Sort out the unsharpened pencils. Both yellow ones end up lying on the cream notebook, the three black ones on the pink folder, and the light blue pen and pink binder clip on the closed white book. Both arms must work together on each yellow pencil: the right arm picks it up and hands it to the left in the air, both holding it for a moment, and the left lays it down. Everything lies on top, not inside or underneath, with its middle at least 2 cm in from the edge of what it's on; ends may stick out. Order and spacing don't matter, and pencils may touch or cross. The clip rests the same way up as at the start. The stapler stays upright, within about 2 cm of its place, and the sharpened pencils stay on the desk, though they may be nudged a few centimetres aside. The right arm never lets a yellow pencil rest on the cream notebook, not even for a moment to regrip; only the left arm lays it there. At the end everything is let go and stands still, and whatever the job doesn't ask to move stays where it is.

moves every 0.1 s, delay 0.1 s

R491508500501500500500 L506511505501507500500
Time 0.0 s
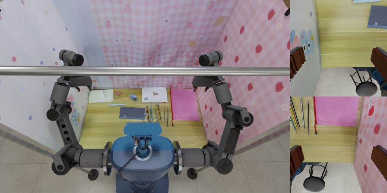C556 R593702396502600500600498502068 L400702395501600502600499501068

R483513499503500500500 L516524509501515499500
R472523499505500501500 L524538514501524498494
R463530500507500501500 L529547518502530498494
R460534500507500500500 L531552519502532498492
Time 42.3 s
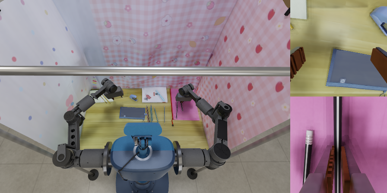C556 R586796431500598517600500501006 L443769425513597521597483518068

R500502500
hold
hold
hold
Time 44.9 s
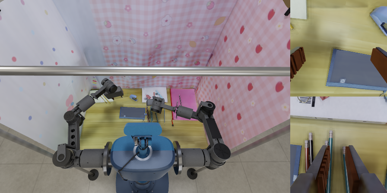C556 R514781416496590544600500510015 L443769425513597521597483518068

R471515499503499500500
R489520504
R499513504
R499503500
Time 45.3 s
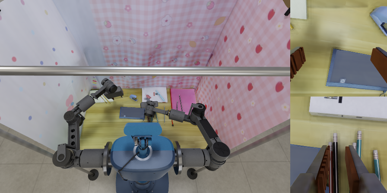C556 R508787416496589546600500509015 L443769425513597521597483518068

hold
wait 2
R498508509
R496516519500499500500
R495519516
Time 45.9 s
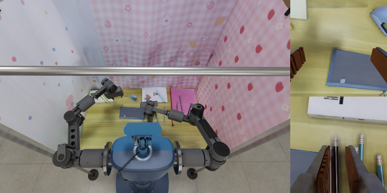C556 R507790421495588547599500511015 L443769425513597521597483518068

R496519510
R498516506
R499512503
R499507501500500500485
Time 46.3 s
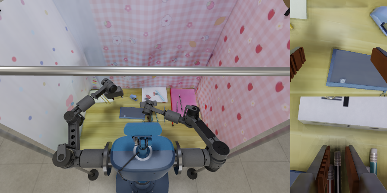C556 R506797424495588547599500511015 L443769425513597521597483518068

R499502500500500500485
R500500500500500500494
R501500500500500500494
R500500500500500500494
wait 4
R500489500
R500478500
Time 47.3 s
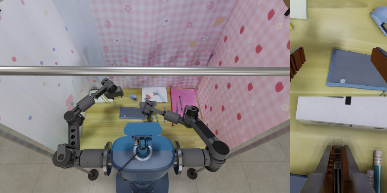C556 R505796424495588546599500511006 L443769425513597521597483518068

R515473505
R528472510
R546483517500502500494
R555494519
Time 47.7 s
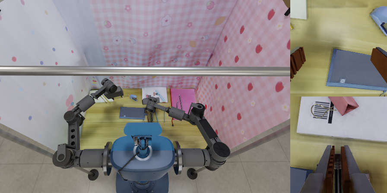C556 R515786427494588547599500511006 L443769425513597521597483518068

R559499520500503500494
R558499520500503500494
R558499520
R558498519500503500494
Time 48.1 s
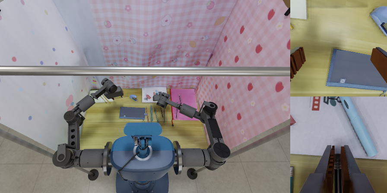C556 R540786436496588546600500508006 L443769425513597521597483518068

R558498519500503500494
R558499519500502500494
R558499519500503501494
R557498519500503501494
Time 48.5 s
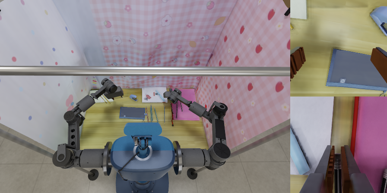C556 R564785444497589546600500505006 L443769425513597521597483518068

R557498519
R557498519500503500494
R549504516500503500494
R540509513
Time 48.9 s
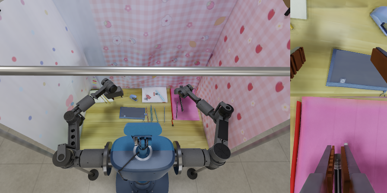C556 R588785452499588547600500502006 L443769425513597521597483518068

R522518507
R507525502
R500522500
R500516500
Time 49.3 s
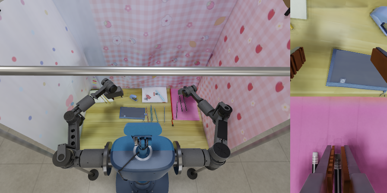C556 R593794453499588547600501501006 L443769425513597521597483518068

R500508500
R500502500
hold
hold
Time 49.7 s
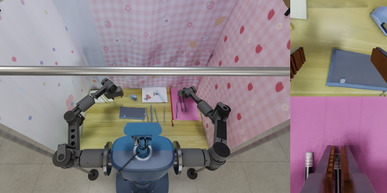C556 R593796453499589546600500501006 L443769425513597521597483518068

R500500500500501500514
R500500500500501500513
hold
hold
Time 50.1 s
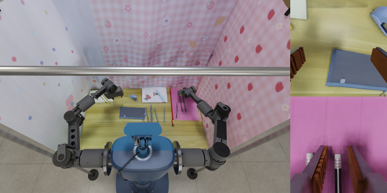C556 R593796454499588547600500501019 L443769425513597521597483518068

hold
hold
R499488500
R499475499
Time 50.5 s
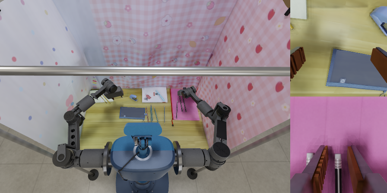C556 R593794454499588547600500501019 L443769425513597521597483518068

R492468498498500501512
R487466496496500502512
R482473494496499502516
R481480494496499502513
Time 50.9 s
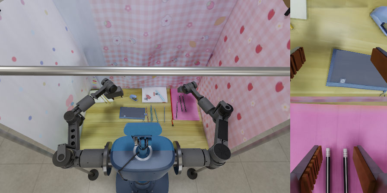C556 R589781452497590543600502501040 L443769425513597521597483518068

R480484494495500502517
R480485494495500502514
R481487494496499502514
R483488494496499502511
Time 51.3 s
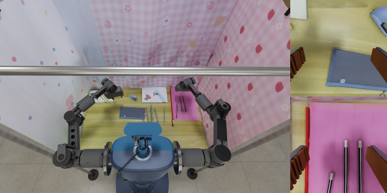C556 R581775449494593536600505501065 L443769425513597521597483518068

R491493497
R497498499
hold
hold
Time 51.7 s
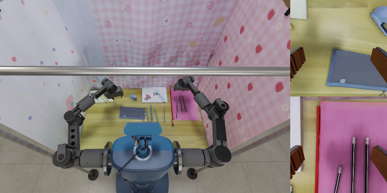C556 R578773449493594534600506502067 L443769425513597521597483518068

hold
hold
hold
hold
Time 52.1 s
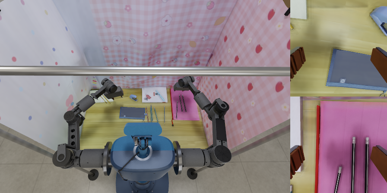C556 R578773449493594534600506502067 L443769425513597521597483518068

hold
hold
hold
hold
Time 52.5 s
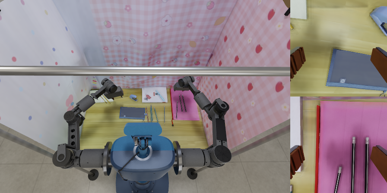C556 R578773449493594534600506502067 L443769425513597521597483518068

hold
hold
hold
hold
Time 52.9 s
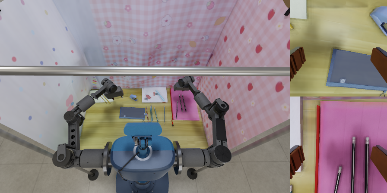C556 R578773449493594534600506502067 L443769425513597521597483518068

done
